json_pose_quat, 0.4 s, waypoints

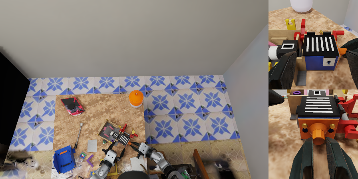R 262 4 26, 49 83 -25, 86 -51 1, 13. L 249 72 73, 82 -50 -27, -52 -85 -1, 58. Camera 73 13 1146, 44 -3 -90, -3 -100 2
{"right": {"position": [0.262, 0.004, 0.026], "rotation": [0.301, -0.685, -0.395, -0.533], "gripper": 0.013}, "left": {"position": [0.249, 0.072, 0.073], "rotation": [0.160, 0.765, -0.219, 0.584], "gripper": 0.058}}

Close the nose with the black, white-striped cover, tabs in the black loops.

{"right": {"position": [0.264, 0.005, 0.028], "rotation": [0.302, -0.683, -0.394, -0.536], "gripper": 0.026}, "left": {"position": [0.244, 0.076, 0.082], "rotation": [0.164, 0.767, -0.211, 0.583]}}
